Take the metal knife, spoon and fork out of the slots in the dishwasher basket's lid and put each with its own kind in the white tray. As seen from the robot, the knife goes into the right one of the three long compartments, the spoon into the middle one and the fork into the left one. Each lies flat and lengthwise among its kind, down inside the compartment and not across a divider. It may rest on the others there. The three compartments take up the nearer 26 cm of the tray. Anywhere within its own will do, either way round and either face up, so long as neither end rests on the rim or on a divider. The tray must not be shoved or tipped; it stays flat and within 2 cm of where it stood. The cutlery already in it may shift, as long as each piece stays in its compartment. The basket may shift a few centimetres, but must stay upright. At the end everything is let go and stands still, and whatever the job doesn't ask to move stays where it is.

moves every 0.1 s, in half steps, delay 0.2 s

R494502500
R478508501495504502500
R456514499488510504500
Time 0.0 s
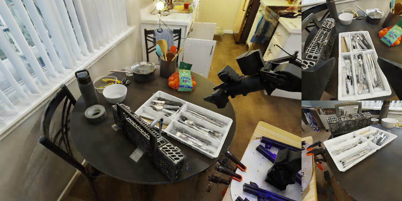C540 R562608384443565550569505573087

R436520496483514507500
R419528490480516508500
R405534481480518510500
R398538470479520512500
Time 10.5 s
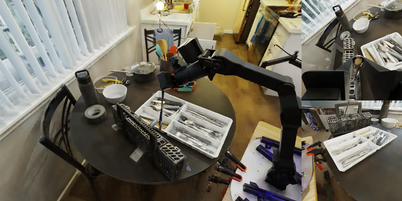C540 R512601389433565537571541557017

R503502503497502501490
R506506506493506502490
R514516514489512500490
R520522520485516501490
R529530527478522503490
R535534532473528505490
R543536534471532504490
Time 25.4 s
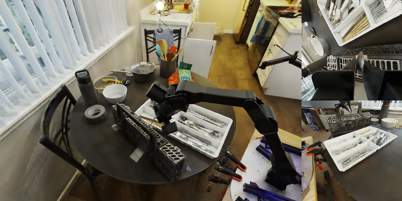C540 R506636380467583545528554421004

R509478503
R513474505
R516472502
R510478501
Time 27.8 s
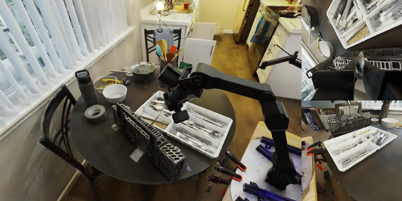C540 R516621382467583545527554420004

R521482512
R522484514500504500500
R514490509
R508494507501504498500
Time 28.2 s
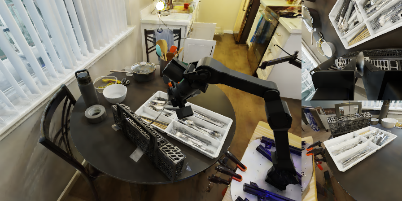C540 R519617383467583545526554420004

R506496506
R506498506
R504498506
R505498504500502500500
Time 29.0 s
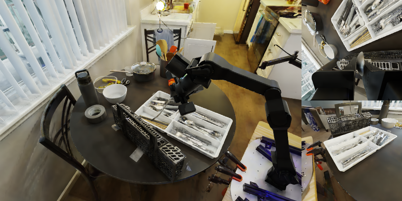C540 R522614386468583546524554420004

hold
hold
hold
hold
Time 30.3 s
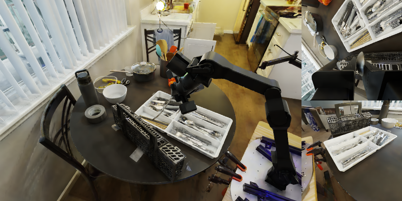C540 R523614387469583546526554420004

R504502506505486491500
R506506506506484489500
R506508506506482489500
R506508508504480489500
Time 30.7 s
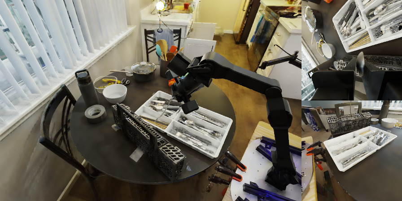C540 R524615387469583546535555424004

R506508506505478487500
R506510506507476487500
R508510507509474486500
R509510510507474486500
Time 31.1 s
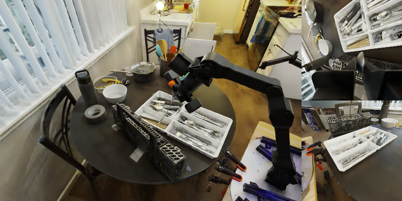C540 R525617389469584544549554432004

R509510510508472484500
R510510508508470484500
R512512508510470484500
R511512510510468484500
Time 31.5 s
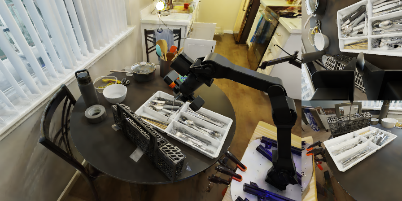C540 R527619390469585542566551445004

R511512510511468483500
R514512509511466483500
R514514509511464483500
R514516509511462483500
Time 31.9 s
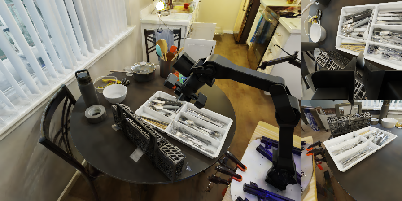C540 R530621392469586541581546465004

R514514509513462481500
R514516509513462481500
R516516508513460481500
R516516508512460483500
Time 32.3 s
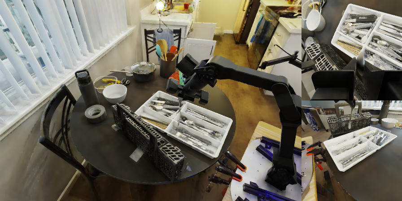C540 R533624394468587538592538491004

R516516508514458484500
R518518509515458482500
R518518509516458480500
R517518506515456482500
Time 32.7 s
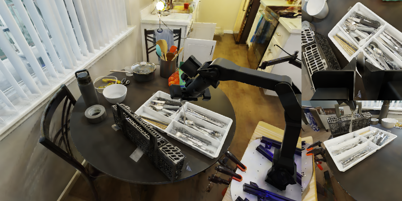C540 R537628395467587536594527521004

R519518507515456482500
R519518507515456482500
R519518507515456482500
R521518507517454483500
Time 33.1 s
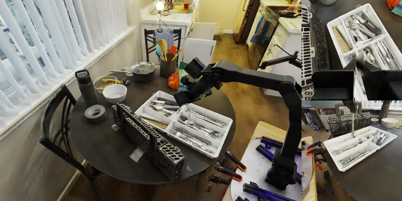C540 R541631397466588534585513550004

R521516506517454483500
R520518503517454483500
R518518502516454485500
R520520503518454485500
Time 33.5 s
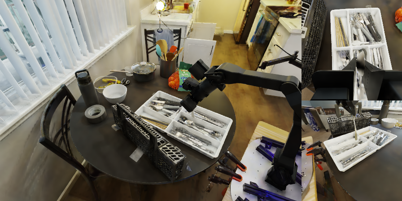C540 R546635398465588533566498575004

R522520504518456485500
R520518503518456485500
R521518501518454485500
R521520501519454483500
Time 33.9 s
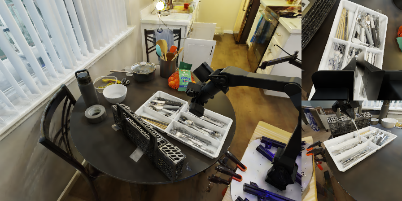C540 R550638399463588531538484591004

R519518500520454486500
R520518499520456486500
R520518499519456488500
R522520499519456488500
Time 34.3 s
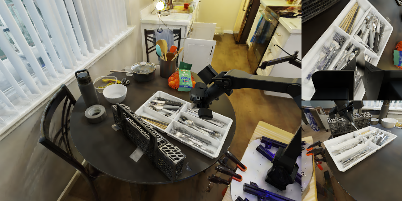C540 R554642399462587530510472595004

R522520499519456488500
R520520497520458486500
R518518496519458488500
R518518496519460488500
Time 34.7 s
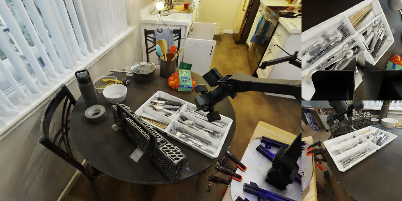C540 R558646399459587528475459588004

R518516496519460490500
R517516495519460490500
R517516495519462490500
R517516495520462490500
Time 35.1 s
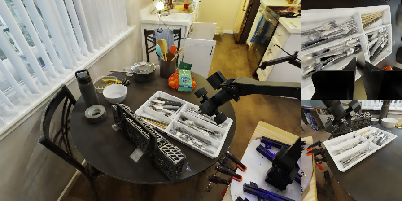C540 R562649398457586527449452571004

R517514493520464490500
R517514495519464490500
R517516495516466491500
R515514495518466492500
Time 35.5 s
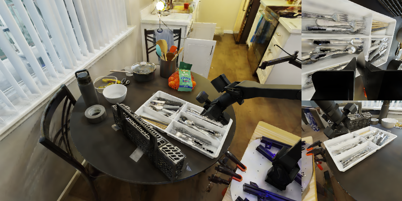C540 R565652397455585527430447549004

R513514492518468492500
R511512493517470493500
R513512494515472493500
R513512494515474495500
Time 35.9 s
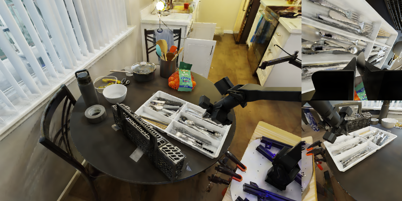C540 R567654396453584526419447526004

R512510496515474495500
R510510495515476495500
R508508494513478494500
R508508494512480496500
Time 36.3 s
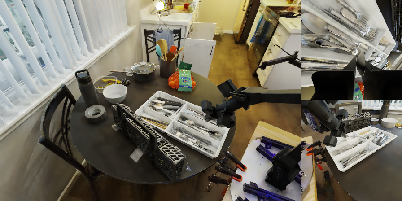C540 R570656394451583525415448505004

R508506494512480496500
R508508494510482495500
R505506498510484497500
R505504498510486497500
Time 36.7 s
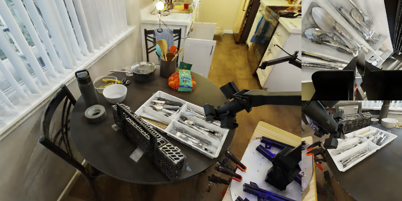C540 R571658393450583525414451490004

R505504498508488496500
R503502499505490498500
R503502499504492499500
R503502499504494499500
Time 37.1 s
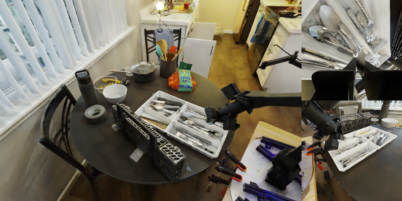C540 R572659392449582525414453479004

hold
hold
hold
hold
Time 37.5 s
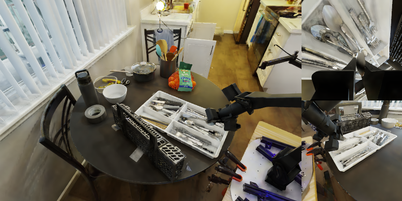C540 R573659392448582525415454476004

hold
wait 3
R499510502
R500522500
R501530498
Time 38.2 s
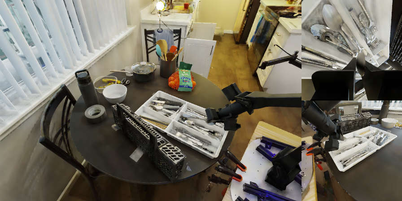C540 R573659392448582525415454475004

R501530498
R501526498
R501524498
R498528495
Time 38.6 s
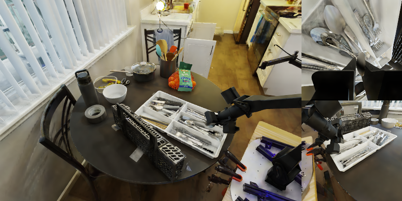C540 R573664392448582525415454475004

R499520496
R499512496
R498510493
R499508496
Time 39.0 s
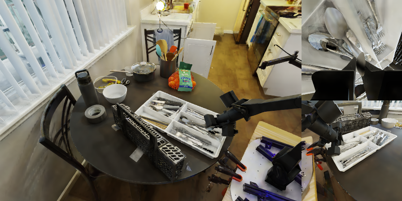C540 R572668391448582525415454474004

R503504499
R503502499500500500523
R503502499498500499523
R503502499498500499514
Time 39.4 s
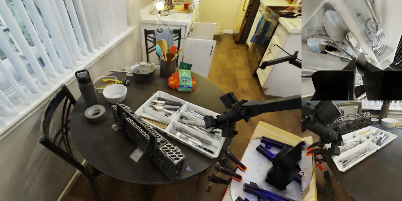C540 R572669390448582525415454474008

hold
hold
hold
hold
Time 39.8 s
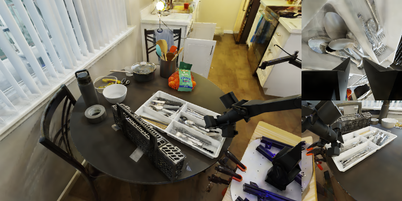C540 R572669390448582525415454475025

R500490500
R499476502
R498468499
R500468500
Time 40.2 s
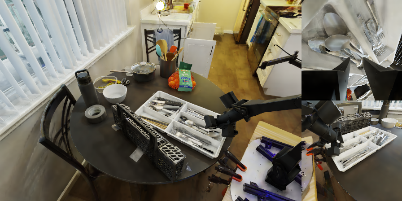C540 R572668390448582524415454475025

R502478501
R499476502
R498474499
R498470499
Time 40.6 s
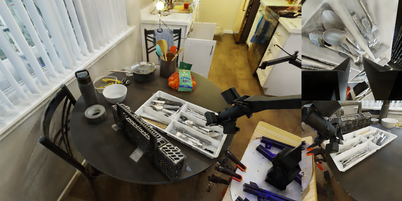C540 R572663390448582525415454475025

R500470500
R500472500
R500484500476538513500
R500494500451576525500
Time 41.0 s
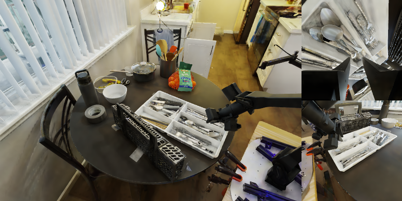C540 R572658390448582524415454475025

R500498500437596533500
R499498502437594533500
R498500499437592533500
R500500500438594531500
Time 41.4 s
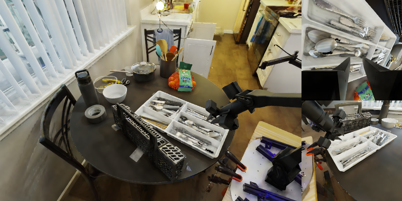C540 R573656391449582525421443525025

R500500500438594531500
R497498501438594531500
R500500500438592531500
R500500500437594533500
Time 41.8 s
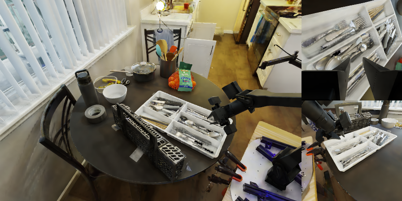C540 R573657391449583525479461590025

R500500500437594533500
R501500498437594533500
R498500499438592531500
R500502500438592531500
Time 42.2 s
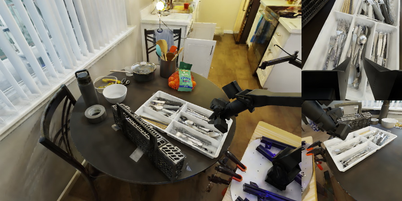C540 R574657390449583524547503588025

R500500500464556519500
R500500500487518506500
hold
hold
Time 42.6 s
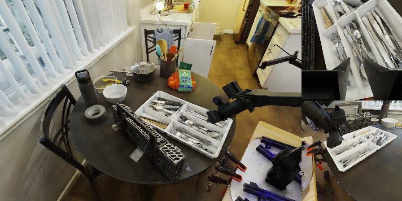C540 R573657389449583523580537547025

hold
hold
R497498501
R492496504499504502500
R484490509497508503500
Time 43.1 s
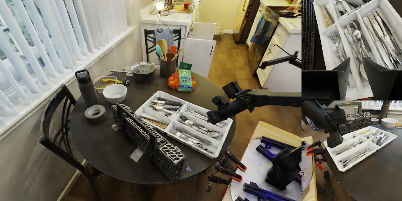C540 R573657389449583523579535549025

R474486514494512504500
R467482516492516504500
R460480517490518505500
R450476520487520506500
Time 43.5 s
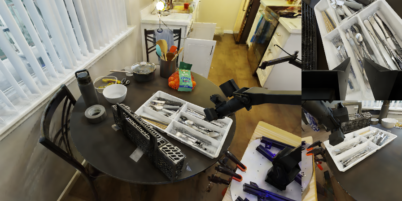C540 R569655391449582524581538543025

R442476520487522508500
R436474518486526510500
R429474515483528511500
R422472515483530513500
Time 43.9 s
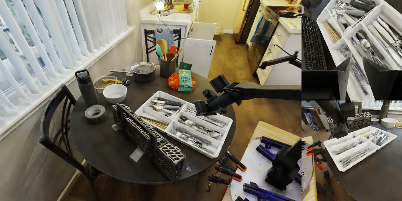C540 R559651395449582524585545527025

R418472511483530513500
R415472506483532513500
R411474500482532515500
R408478495479532516500
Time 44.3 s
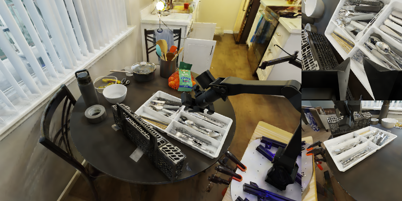C540 R542646397448581526585553504025

R408478490481530519500
R410480485481530519500
R411480481481530517500
R415482476481530517500
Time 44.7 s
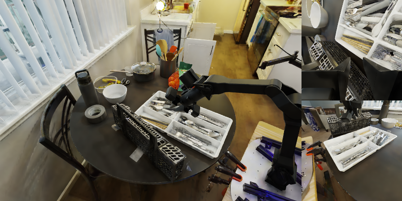C540 R524641396446579528577560478025

R420486474481528517500
R424490469481524517500
R432490469482522515500
R439492468485520514500
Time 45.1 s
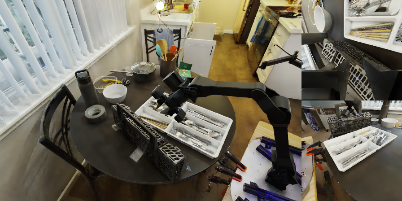C540 R508639392444577530565564458025

R447494470487518512500
R456496474487516512500
R465496479490512509500
R476498483492508506500
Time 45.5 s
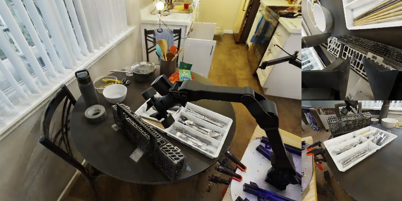C540 R494637385441574531550564442025

R486498491497506503500
R496500494
hold
hold
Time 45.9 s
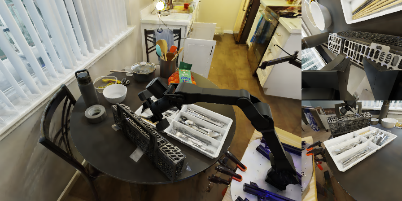C540 R490637382440574531545563437025

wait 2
R496504505493502502500
R490508509488504504500
R490512511485504505500
R489512507490502503500
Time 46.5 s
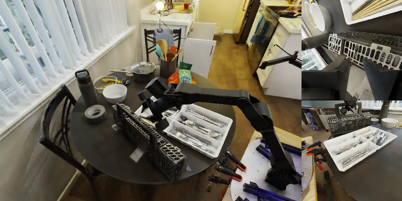C540 R490637383440574531543562435025

R490510505
R490508503
R492510504
R492508504
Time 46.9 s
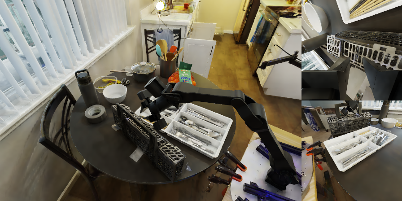C540 R488639384439575527541559430025

R494508504
R494506504499502502500
R495504502
R495506502
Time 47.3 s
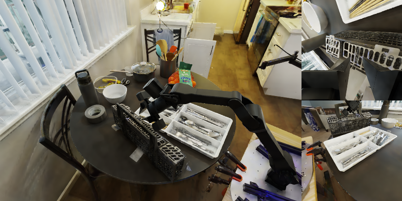C540 R487641385439575527541559430025

R497508503
R495506502
R494504500
R493504502
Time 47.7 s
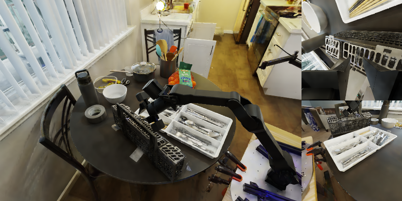C540 R486642385439574527540559430025

R493510502
R492506504
R495506502
R497502501498500499495
